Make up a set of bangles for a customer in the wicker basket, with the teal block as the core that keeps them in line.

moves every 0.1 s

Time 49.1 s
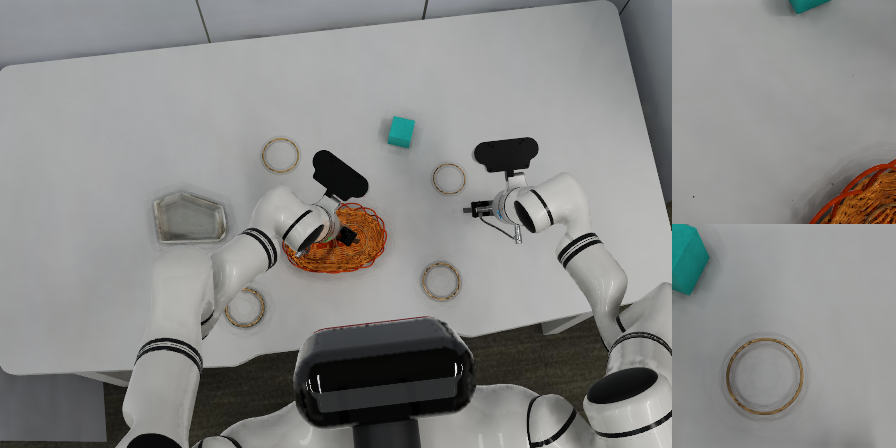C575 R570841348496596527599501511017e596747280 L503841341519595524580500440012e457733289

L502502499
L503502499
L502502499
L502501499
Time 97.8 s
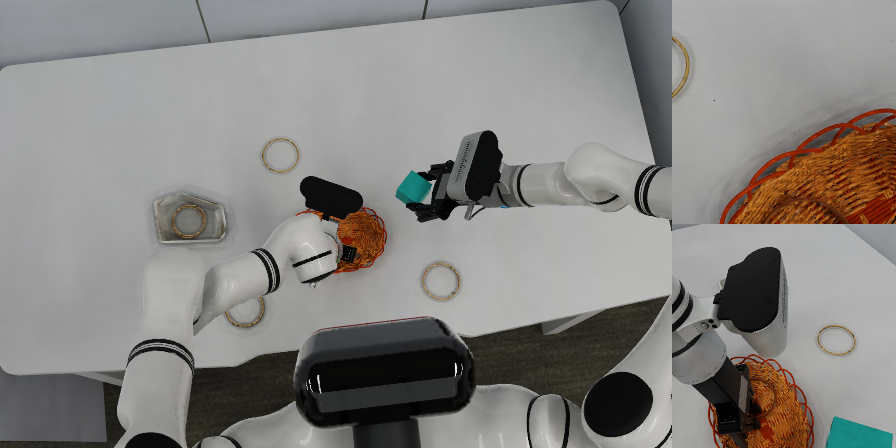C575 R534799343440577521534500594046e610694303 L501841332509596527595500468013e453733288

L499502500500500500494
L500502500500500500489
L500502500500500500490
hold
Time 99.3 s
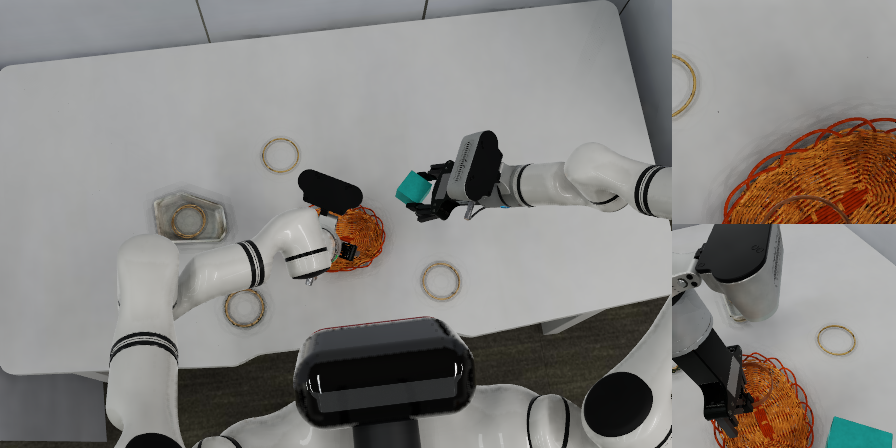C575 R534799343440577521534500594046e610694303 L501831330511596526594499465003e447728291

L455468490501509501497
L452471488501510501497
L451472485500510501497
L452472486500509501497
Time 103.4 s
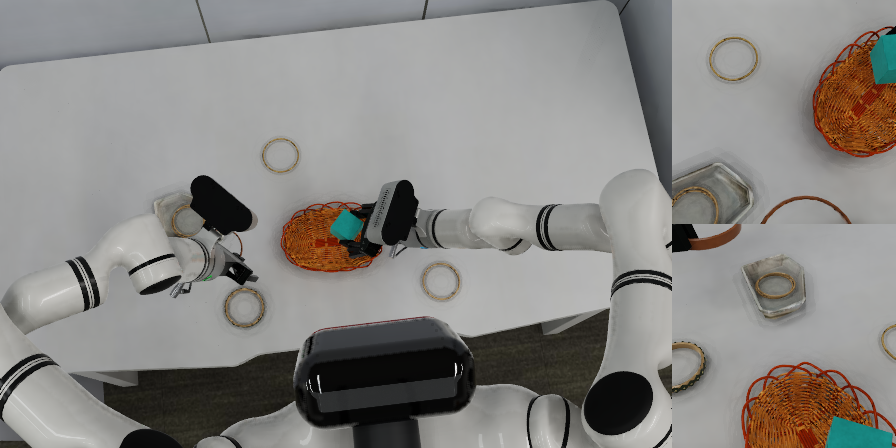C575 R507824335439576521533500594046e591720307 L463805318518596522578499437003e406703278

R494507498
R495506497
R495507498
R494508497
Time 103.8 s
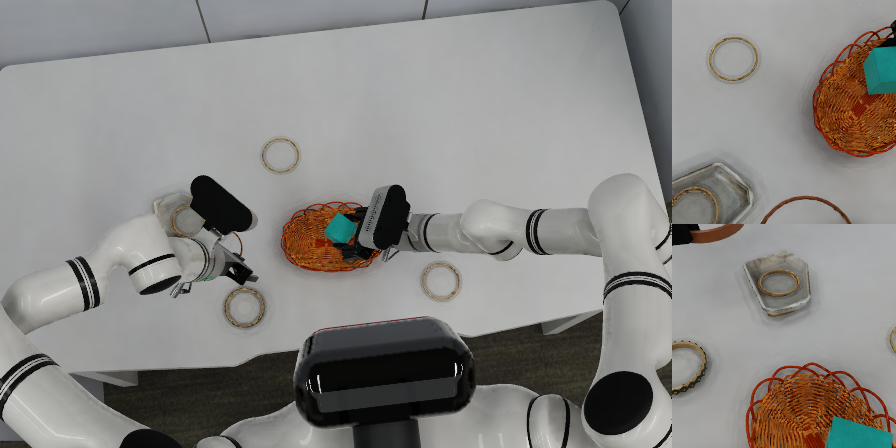C575 R504827334439577521533500594046e588723306 L463805318518596522578499437003e406703278

R494508497
R496506498
R497506499
R498506499
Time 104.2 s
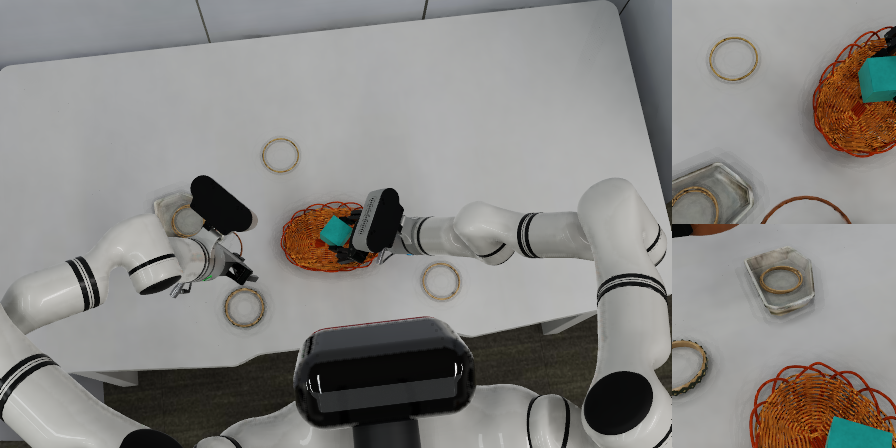C575 R503830334440577522533500594046e586725306 L463805318518596522578499437003e406703278

R497506498
R497506498
R498505498
R498505498
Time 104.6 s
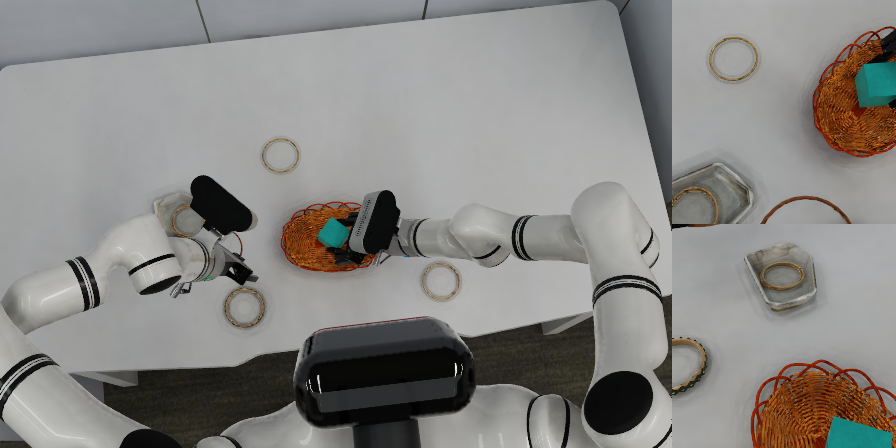C575 R502832334440577521534500594046e585727305 L463805318518596522578499437003e406703278

R499504498
R499503499
R500503500
R500503500
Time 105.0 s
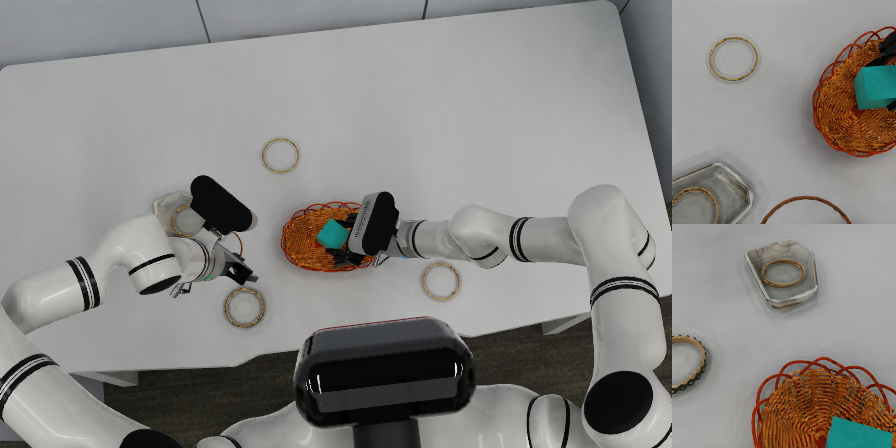C575 R502833333440577521534500594046e584728305 L463805318518596522578499437003e406703278

R500504499
R499504499
R499504499
R500503499
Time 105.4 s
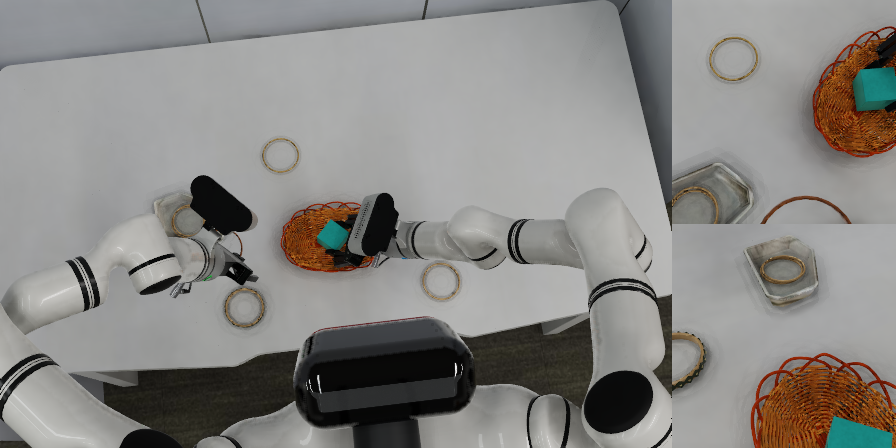C575 R501834333440577521534500594046e584729304 L463805318518596522578499437003e406703278

R500502499
R500503500
R500503500
R500503499
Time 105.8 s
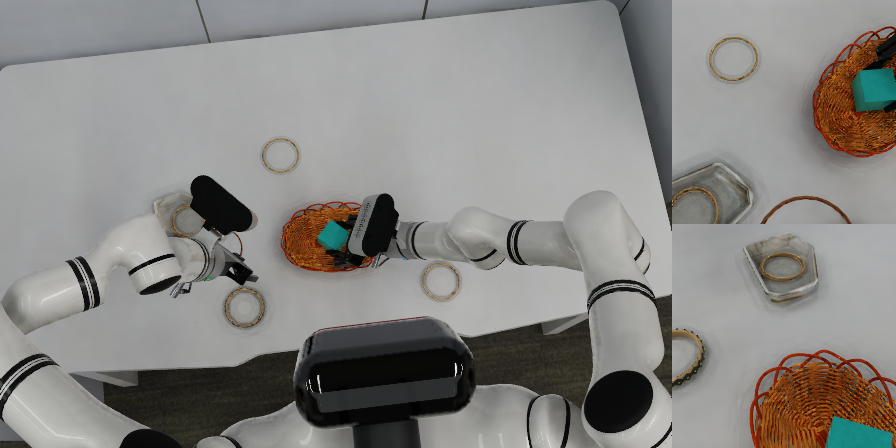C575 R502835333440577521534500594046e583730303 L463805318518596522578499437003e406703278

R499503499
R500502499
hold
hold
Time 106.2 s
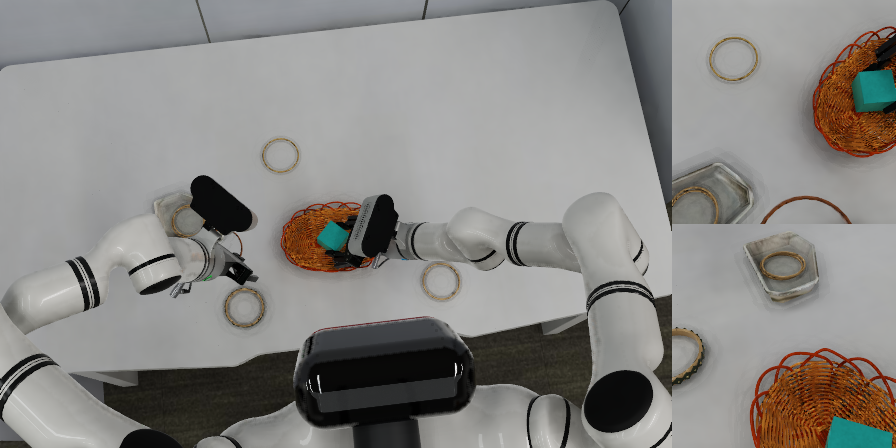C575 R501836333440577521534500594046e583731303 L463805318518596522578499437003e406703278

hold
R500501499500500500514
R500501499500500500514
R499500500500500500510
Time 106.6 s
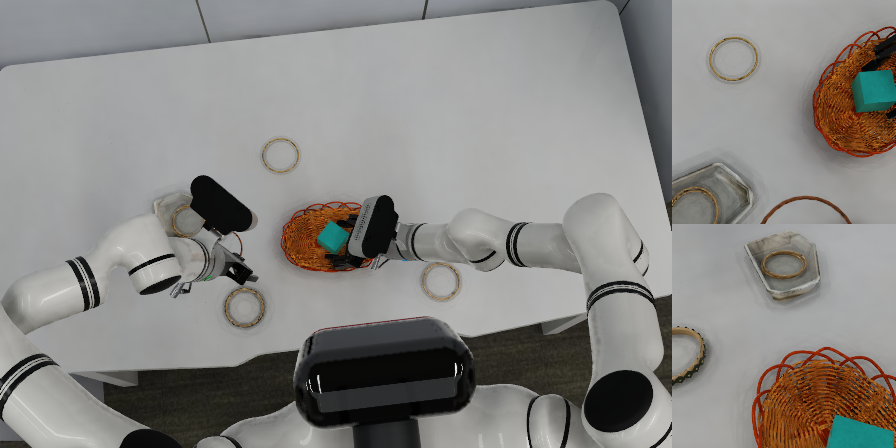C575 R502836333440577521534500594057e583731303 L463805318518596522578499437003e406703278

hold
hold
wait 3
R500497500
R501493500
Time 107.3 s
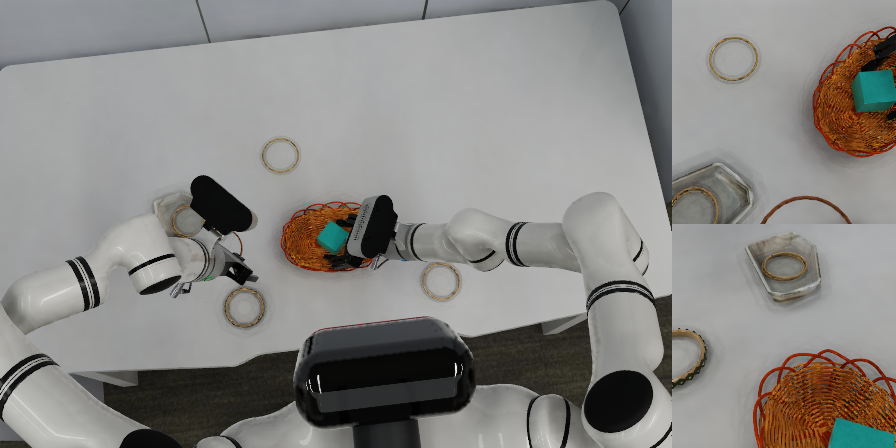C575 R501835333440577521534500594058e583730303 L463805318518596522578499437003e406703278

R501491501
R502491502
R501490501
R502489501
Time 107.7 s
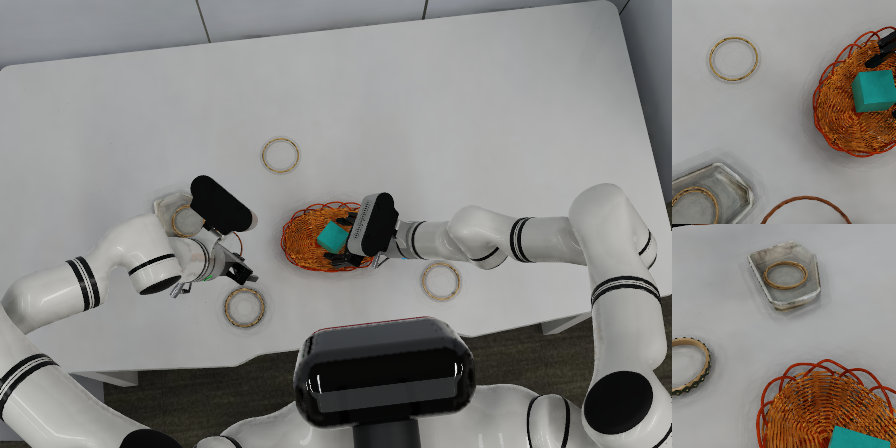C575 R501832333440577521534501594058e585726305 L463805318518596522578499437003e406703278

R511485500499502497460
R521480498498504495460
R534476496494509493470
R542474496496508492489
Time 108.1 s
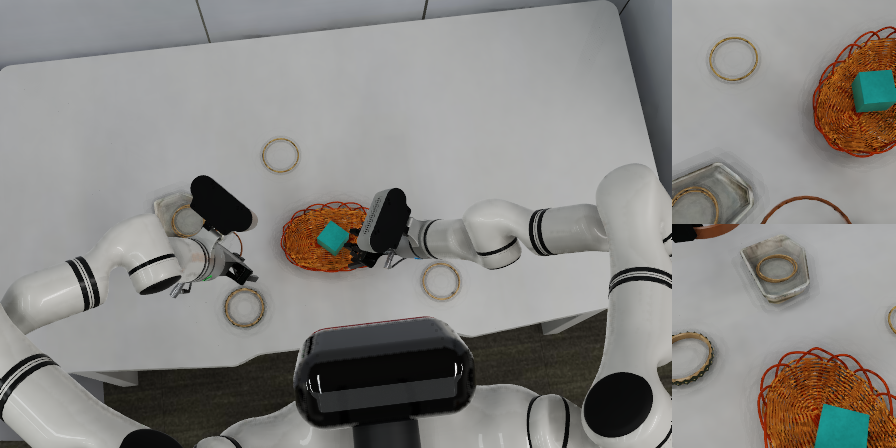C575 R510823330447582521539502592019e591717308 L463805318518596522578499437003e406703278

R538478497497507493500
R530482499498505494500
R522489499499503496500
R518494499499502497500e516497494
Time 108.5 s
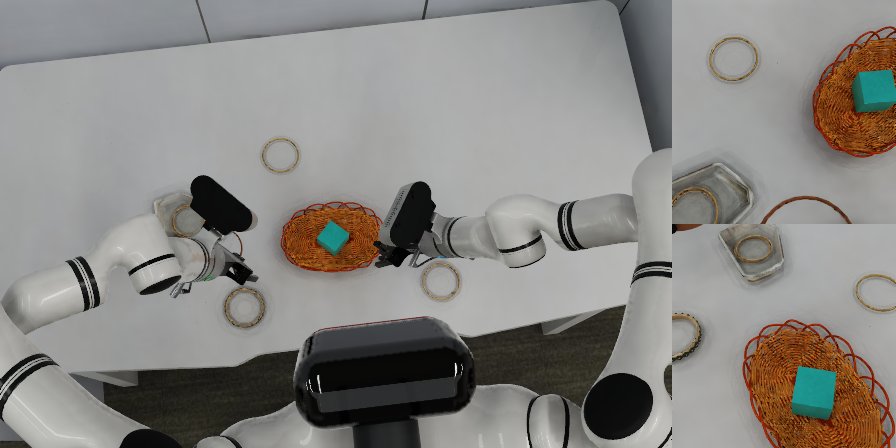C575 R521817329454586522544501590018e597708309 L463805318518596522578499437003e406703278

R515498498499502497500e516503492
R516503496497504498500
R516505496498503498500
R514505498499503498500
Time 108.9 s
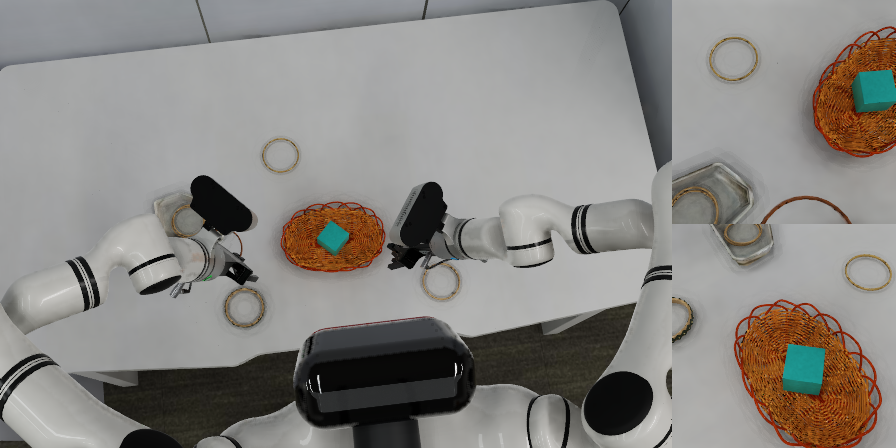C575 R527818328458588521548502588018e602710306 L463805318518596522578499437003e406703278

R513507498499502497500e511511491
R512508498499502497500e511513490
R513511495497504498500
R512510496498502498500
